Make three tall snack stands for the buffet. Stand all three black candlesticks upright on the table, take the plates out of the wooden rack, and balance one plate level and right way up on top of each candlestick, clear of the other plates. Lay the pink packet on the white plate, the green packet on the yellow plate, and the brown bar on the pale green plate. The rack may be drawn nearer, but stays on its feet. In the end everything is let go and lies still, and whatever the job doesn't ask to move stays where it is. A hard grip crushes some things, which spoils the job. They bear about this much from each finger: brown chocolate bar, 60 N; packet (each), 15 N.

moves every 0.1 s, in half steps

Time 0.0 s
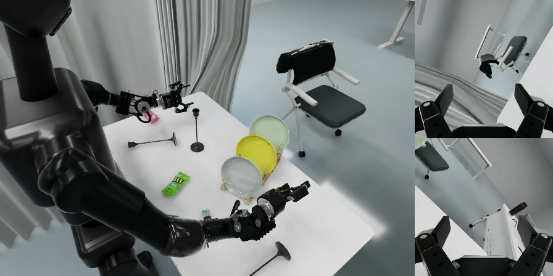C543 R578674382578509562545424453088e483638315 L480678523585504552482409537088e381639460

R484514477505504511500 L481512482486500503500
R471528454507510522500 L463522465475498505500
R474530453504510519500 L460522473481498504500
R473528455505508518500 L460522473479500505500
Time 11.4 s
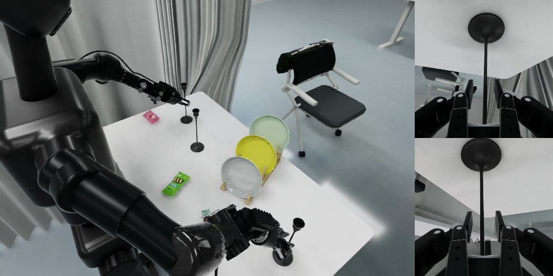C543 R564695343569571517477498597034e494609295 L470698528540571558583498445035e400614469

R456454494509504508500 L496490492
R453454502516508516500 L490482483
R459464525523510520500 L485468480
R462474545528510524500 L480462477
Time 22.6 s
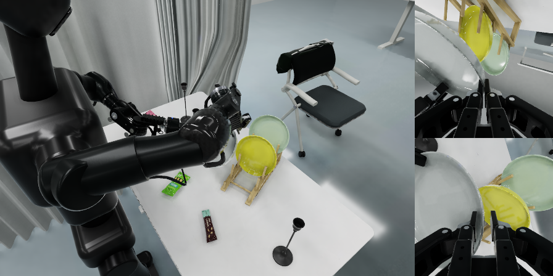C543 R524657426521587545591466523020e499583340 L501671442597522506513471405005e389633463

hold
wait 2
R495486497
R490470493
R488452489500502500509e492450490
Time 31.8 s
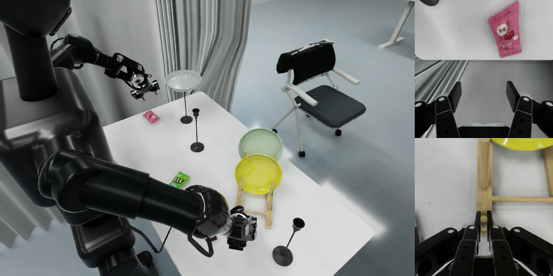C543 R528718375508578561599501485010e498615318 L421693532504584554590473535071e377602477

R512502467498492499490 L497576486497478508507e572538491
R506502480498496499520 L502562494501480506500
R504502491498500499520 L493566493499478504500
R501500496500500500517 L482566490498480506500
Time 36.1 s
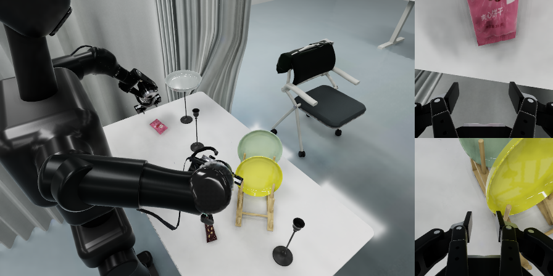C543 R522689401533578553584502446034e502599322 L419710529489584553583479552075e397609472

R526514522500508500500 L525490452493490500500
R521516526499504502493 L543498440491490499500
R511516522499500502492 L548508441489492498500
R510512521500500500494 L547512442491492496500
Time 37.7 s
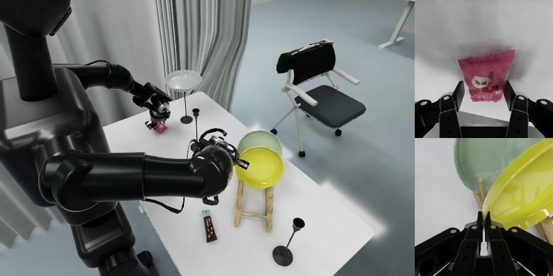C543 R528680413534579552583502444006e502596330 L432723511485589543577482562060e411620461

R506446516
R494448515497492491495 L498500499500500500495
R481440514491482482495
R483444518494482484495
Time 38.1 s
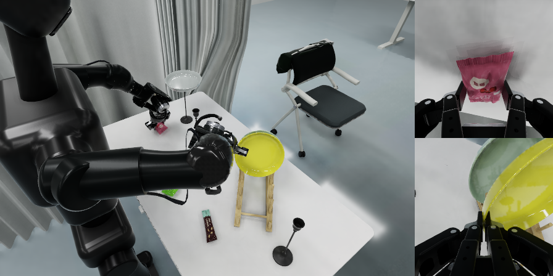C543 R526670416535578552587494451006e502590331 L432723510485589543577483562055e411620461

R477450516494484484495 L501500503500500500495
R467448516492482483495
R464448521496480485495
R460454526496480485495
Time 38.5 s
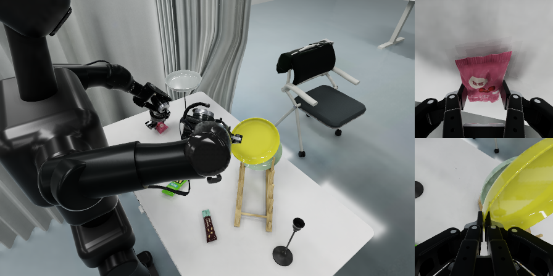C543 R520661419537577553590484460006e501584332 L432723511485589543576482562051e411620461

R454456532494478481495e485454533 Le511494495
R457462531496478485495e482452534 Le511492495
R465470530496480488495 L506496502501502498495
R470478530495482489495 L502498501501500498495
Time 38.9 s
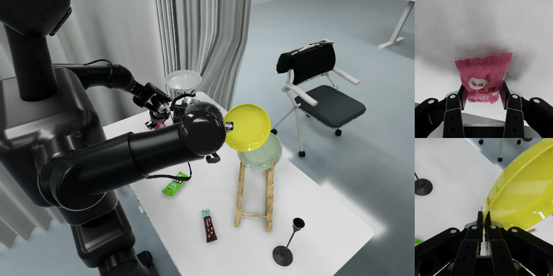C543 R512654425537575555593472476006e498575338 L432723510486589543577483562049e412619460

R478488521481454468495 L497498501500498500495
R493494510467426446495 L500500500500498500495
R500498500459420439495e464440536 L502476501500500500495
R502496501459420439495e455438542 L500454500500500500508
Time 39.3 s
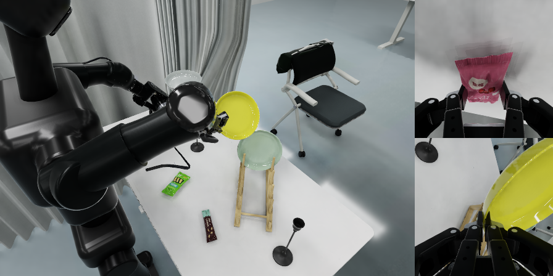C543 R510654426536575555574441531006e493568344 L432721510485589543577483562049e412615462

R501490506465428445495 L500432507504510498500
R501492503471440454495 L498424506507520497500
R501494503475446459495 L494426505506520499500e486410524
R501496503475448462495 L496426507506520499500e488414514
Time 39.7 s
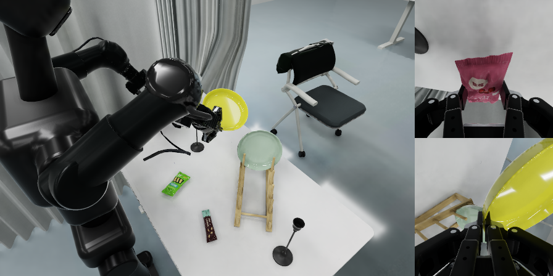C543 R510653427536575555530434569006e485560350 L432707510492588547584481551049e409599468

R501498503474448460495 L498422506506522499500
R501498503475446459495 L496420507503522499500
R499498502485468475495 L494450505503510499500
R489496517493484488495e498504506 L497450505503510499500
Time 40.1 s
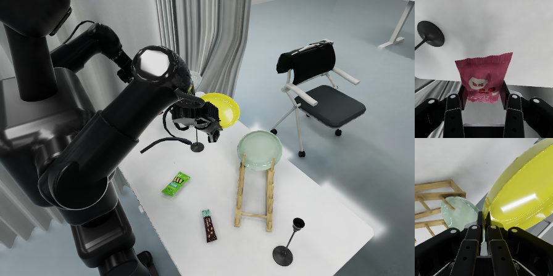C543 R509653428536575556493442582006e480557355 L431695511498587550590480538049e405586469

R479496534494484491495e500510510 L493438503502516501500
R476498542495482494495 L494422508504518501500
R486502524496488495495 L497450505503510499500e488452492
R488506528496488495495 L499452504503510499500e489452488
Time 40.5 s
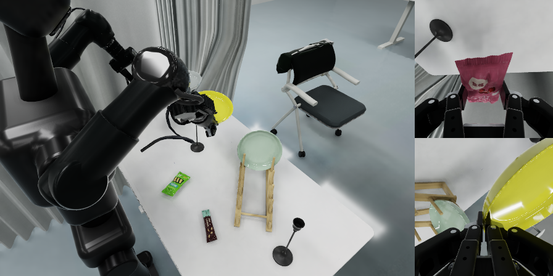C543 R506652433534575557484445582006e479558357 L431684511503586551593479529049e401576469

R486512539493482493495 L501436506503516502500
R482516548493480493495e507534522 L503422509503518499500
R490512529495488497495e518528505 L500450507501510498500
R493514529496490499495 L504452508503508499500
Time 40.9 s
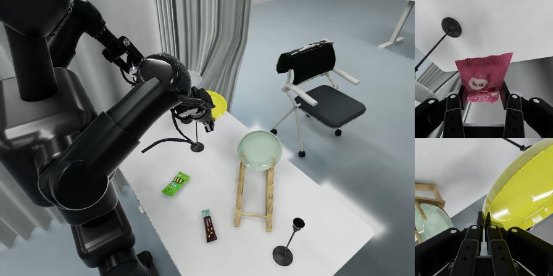C543 R503654441531576557472450582006e480563361 L432672512509585552596479518049e397567466

R492516540493484496495 L506442509503514502500
R483520549492480494495 L513426513504518501500
R491516528495488497495e510534510 L506454509501510498500
R488512528496488495495e513534506 L518458512500510500500
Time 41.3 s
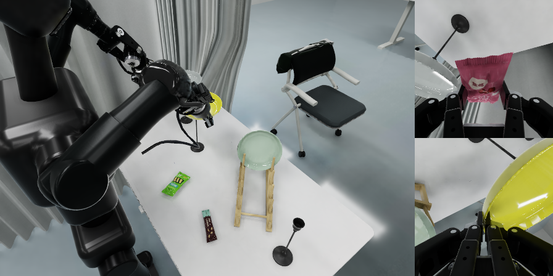C543 R501657450527578557460455580005e479570366 L434661514514584552598481506049e391560463

R485514536495486497495 L526452518501518503500
R479514546493482496495 L540438527504522501500
R484510528495488497495 L547456527503520499500
R494504508 L557472529502520501500e529498489
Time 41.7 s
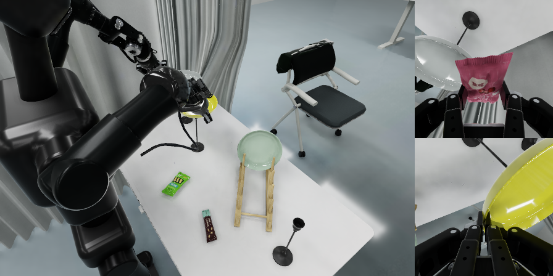C543 R498659456523579557452459577005e478575369 L444651519521584550598482489049e391557462

Re517514490 L563482528501522503500e539506493
Re520516489 L535490519502512501500
R506502499 L536504518500510500500
R506502499 L553512519499516502500
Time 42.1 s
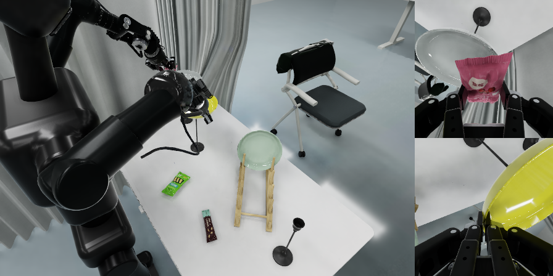C543 R498659456523579556452459578005e480577368 L454650523526584548596483478049e397559461

L556512521500516500500
L538514516499510502500
Re513512492 L530514513499508502500
Re514514490 L529514510500508500500
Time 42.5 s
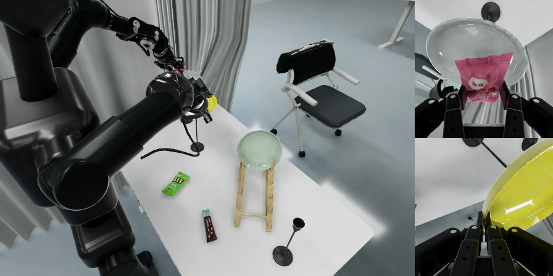C543 R497659456523579557451459577005e480577368 L463651526530584545594483469049e403564462

L524514507500506500500
L518512505500506500500
L517510504
L514508505499504502500
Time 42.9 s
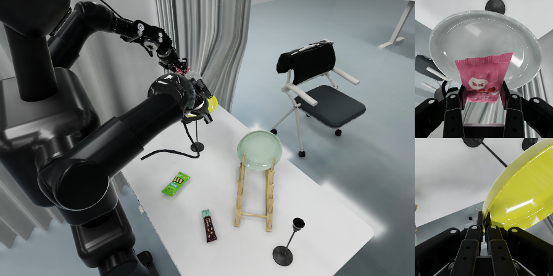C543 R498659456523579557452459577005e481578367 L467653527532584544592483466049e406568462

L512508503
L512506503500502500500
L513508502500504500500
L511506502
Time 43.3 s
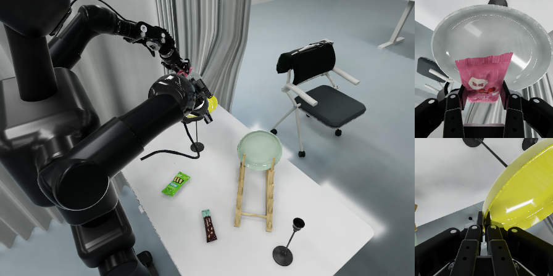C543 R498659456523579557452459577005e481578367 L469654528532584544592484463049e408570462

Re508508496 L504504501
Re508508496 L501502498
hold
hold
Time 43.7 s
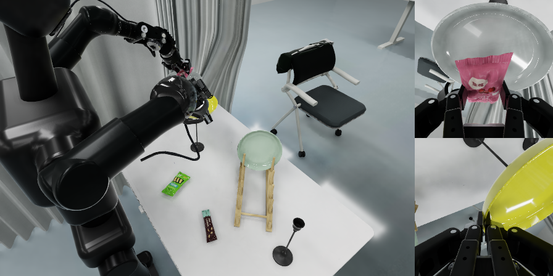C543 R498660456523579556452459577005e482579366 L469654528532584544591484463049e408570462

hold
hold
hold
hold
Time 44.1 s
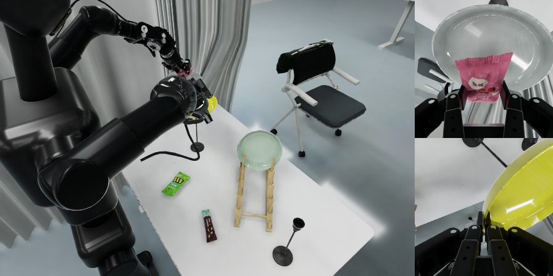C543 R498659456523579557452459577005e482579366 L469654528532584543591484463049e408571462

hold
hold
R500504500 L499516502
R497510501 L499532502
R497514501 L497540501
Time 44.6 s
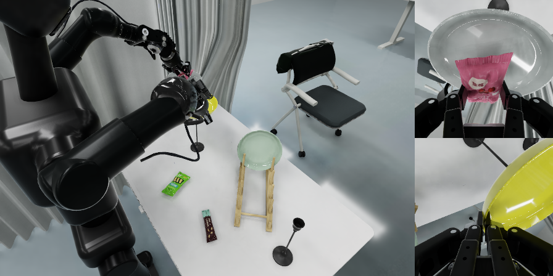C543 R498660456523579557452459577005e482580367 L469658528533584543591483463049e409572463

R497516501497500501495 L498534499
R497514501 L500526500
R497514501 L500522500
R497510501499498502515 L500512500500500500518
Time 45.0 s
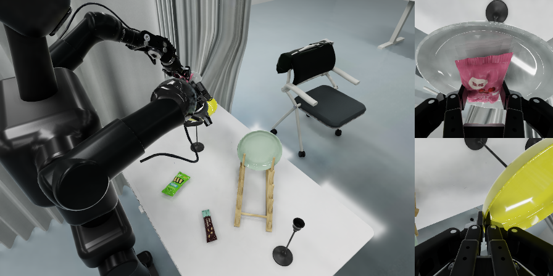C543 R497663456523580556452460578006e482582367 L469663528532584543592484463052e410575463

R499504502499498502515 L500504500500500500518
R497502501500500500512 L503500499500500500512
hold
R496504499
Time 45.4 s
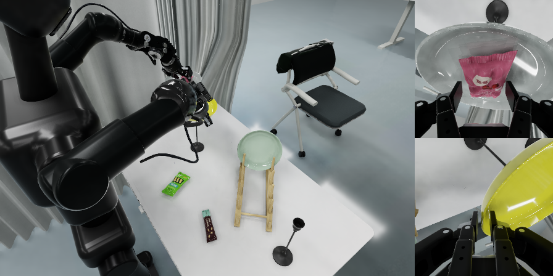C543 R498663456523580556452459578019e482582367 L469663528532584543592484463066e410575463

hold
hold
R503482495500500500506 L500478500
R508466488500500500506 L500458500
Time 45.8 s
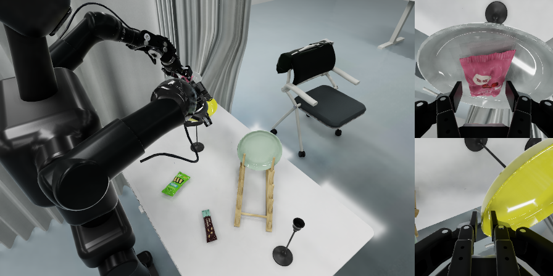C543 R497662455523580556452460578022e482581367 L469661528532585543592484463066e409574463

R517450482502500497507 L493440493500500500500
R521450480503500495500 L482438480498502503500
R535472473508500488500 L470458463498504503500
R547496467510498482500 L462478450496504502500
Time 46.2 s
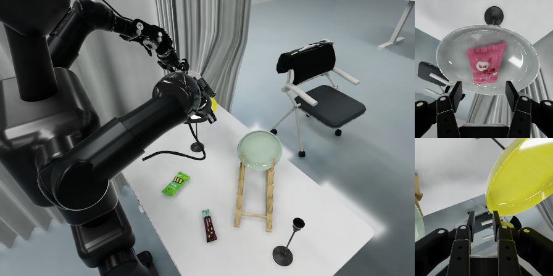C543 R502655451527576559449460576027e485575361 L465653522531586541591486462066e404565461

R550512459508498481500 L456492441495504504500
R531506475505500489500e522508474 L475490466
R530516474504500491505e524516475 L477498463497502501500e466482504
R540524469507498486505 L468504451496504502500e459482504
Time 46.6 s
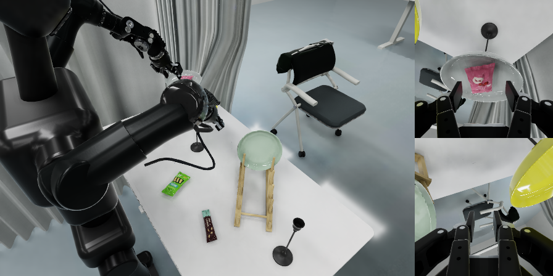C543 R509656446533571562444461573028e489576357 L459652514530587539591487460066e398559461

R549534460508498484500 L462508438492504502500
R530520474507500490500 L477502463
R529524476505500489500 L479508464497502501500
R536528476507498483500 L474514449496504502500
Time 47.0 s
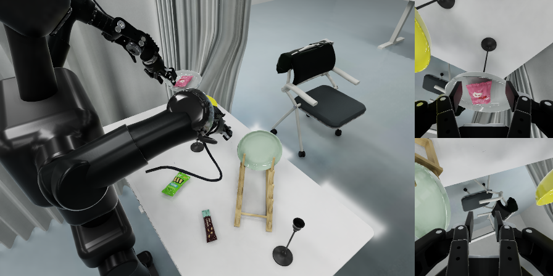C543 R518662440541562567438464570031e493580353 L453655503530589534590486458066e392556460

R544540464508498481500 L467518434493504503500
R526526479505498489500e515532481 L480508462
R526528476504500491505e515534481 L484514460496502502500
R537526474507500486505 L482522449496504502500
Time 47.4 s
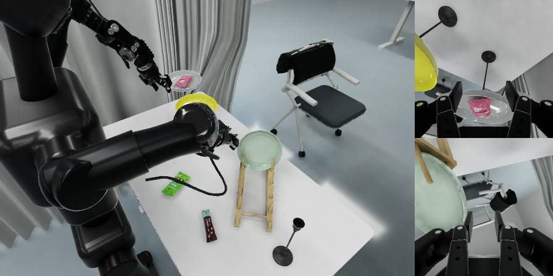C543 R524667436545554571433468567034e495586350 L449658493529591531589486457066e390554460

R544536464507500483500 L477528434493506503500
R529522479505500489500 L490516457
R511512491 L495518458496502502500
Re506510487 L495528446496502502500
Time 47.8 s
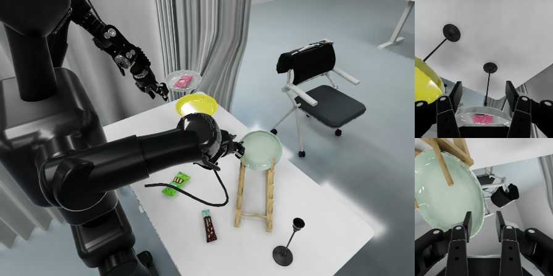C543 R528671432548549572431470566035e496591349 L447662483528592527588486455066e391554459

Re507510486 L490538433492506504500
R504500493 L492526456495504504500
R502500497 L496526459496502502505
L504534447496504502505
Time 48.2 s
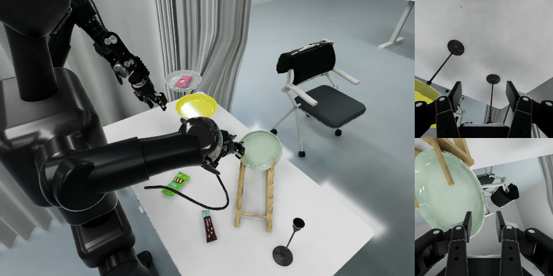C543 R529671432549549572432470567035e497592347 L446668473528593524588486454069e396556459

L502544436492506504500
L499530458495504504500
Re506510487 L503532461496502502500
Re506510485 L512538450496502502500
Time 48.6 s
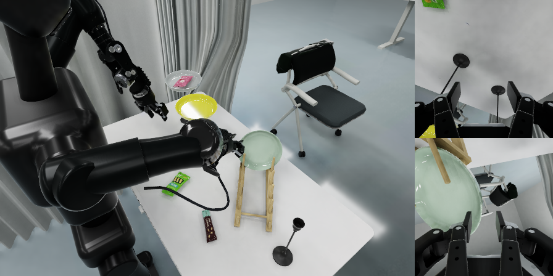C543 R528671433549549572431470566035e497593347 L447675463527594520587485452071e403560458

R504504493 L512548440494504505500
L508532464497504505500
L509532465497502505500
L520538456496502502500
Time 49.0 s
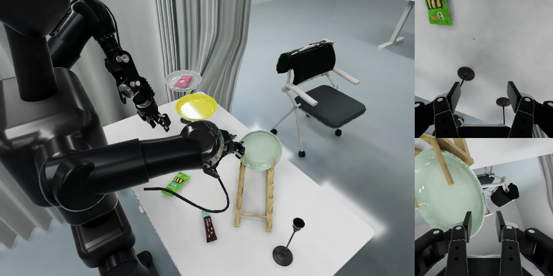C543 R529671432549549572432470567035e498593346 L450682454525595517586486451071e411565457

L523548445495504504500e544548492
L512532465
Re503512488 L511532466495502504500
Re505512486 L521538459495502504500
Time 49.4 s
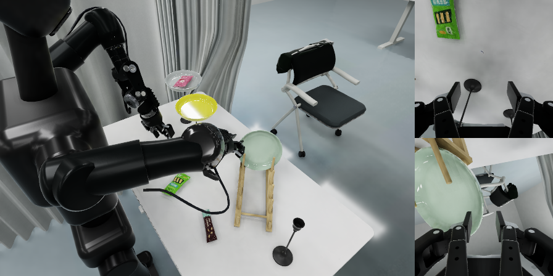C543 R529671432549549572431470566035e498594345 L454689446523596513586486450071e418572455

R502504497 L527548446495504504500
L514532466
L514530466498502503500
L522536457495500504500
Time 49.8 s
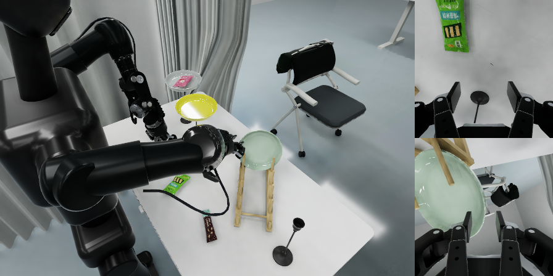C543 R529671432549549572432470567035e498595344 L459696438521597510585487450071e424580451

L527544443494504505500
L513530463
Re503510488 L513528460496502502500e512542493
Re503510488 L517534454495502504500e514550490
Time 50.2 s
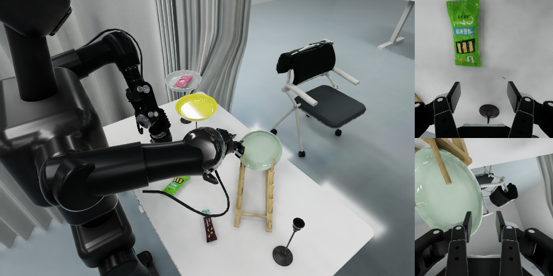C543 R528671432549549572431470566035e499596343 L463702429519598507585487448071e429587448

R502502497 L516540448494502505500
L510530461
L506522466496502502500
L504518469
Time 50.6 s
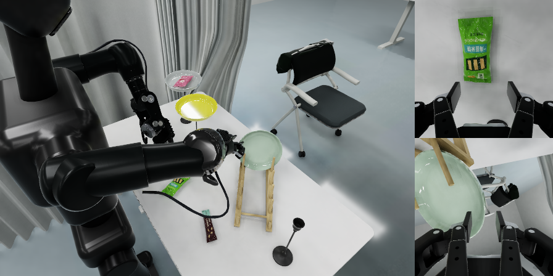C543 R529671432549549572432470567035e499596343 L465708422517598504584487448071e432594444

L505514472496502502500
L504512476e501524498
Re503510488 L502510482e499524502
Re503510488 L498510484
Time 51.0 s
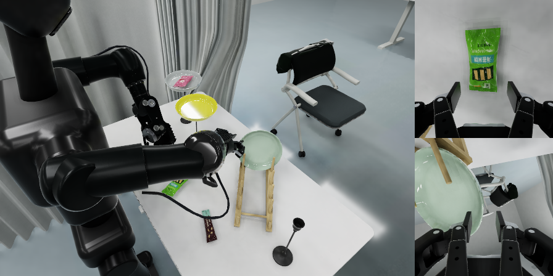C543 R528671433549549572431471566035e499597342 L466710417517599502584487447071e432598443

R501504496 L502508487499502502500
L503508488
L503508488
L502506489
